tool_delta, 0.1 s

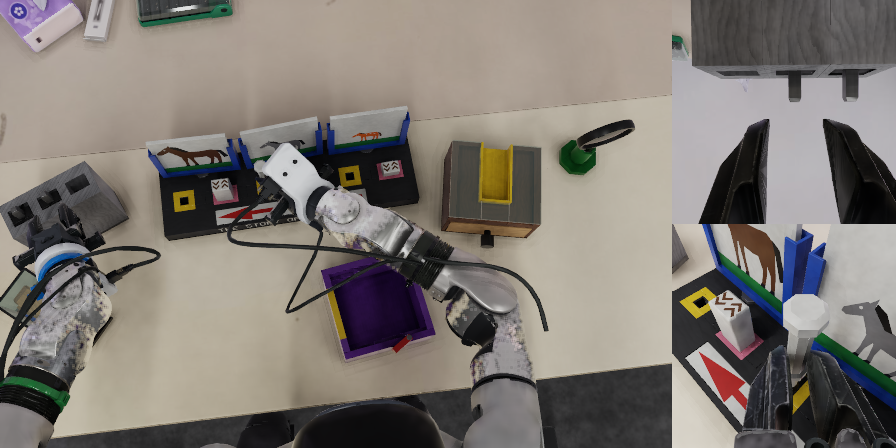R -98 879 322, -71 49 51, 59 0 81, 11. L -351 792 240, -45 50 74, -85 0 -52, 30. Camera 958, 0 96 28, 100 0 0

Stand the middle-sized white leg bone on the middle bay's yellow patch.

R498500500500499500489 L500500500500500500501
